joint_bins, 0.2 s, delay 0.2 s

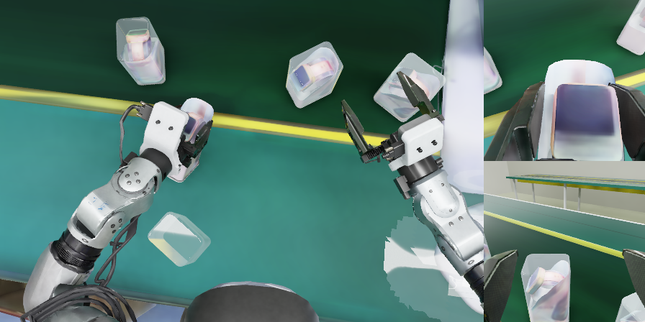R joints -30 -71 36 -14 66 -18 -2, 358 -140 198, 87 49 0, 49 -87 -2, 81. L joints -31 56 -15 -23 -70 46 16, 337 122 101, 75 -39 -54, -43 -90 4, 48. Camera 152 7 874, 15 5 -99, 5 -100 -4

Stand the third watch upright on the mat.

128 128 128 128 128 128 128 255 152 125 136 131 147 95 109 104
